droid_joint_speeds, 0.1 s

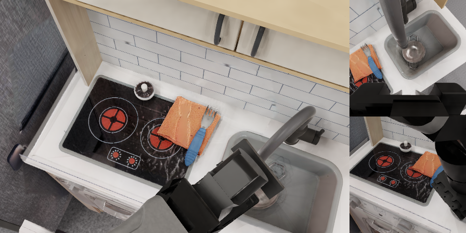R joints -32 93 57 -28 -3 3, 292 -170 127, 41 -20 -89, -55 -83 -7, 33. Camera 157 -156 824, 37 14 -92, 36 -93 0

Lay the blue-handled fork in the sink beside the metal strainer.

[0.51, 0.59, 0.53, -0.16, 0.04, -0.34, 0.56]
